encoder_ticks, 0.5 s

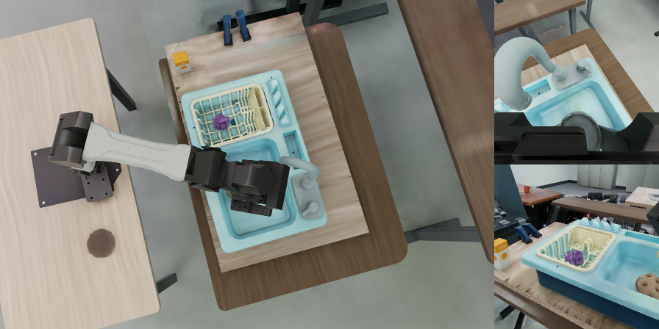R joints -26 104 87 -38 0 1, 395 -193 142, 52 -25 -82, -44 -90 -1, 65. Camera 343 -289 1224, 5 15 -99, 97 -26 1
1751,3232,3043,1611,2045,2054,65

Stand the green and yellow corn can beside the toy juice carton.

1843,3074,2860,1653,2079,2096,25
